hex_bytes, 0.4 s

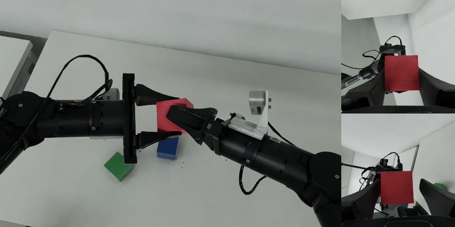R 21 426 176, -85 21 48, 33 93 17, 74. L 0 420 179, 98 20 9, -5 -20 98, 48. Camera 750, 0 91 41, 100 0 0

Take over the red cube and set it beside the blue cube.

8057FA8227FD8027EECAD7FE800800800800800F03
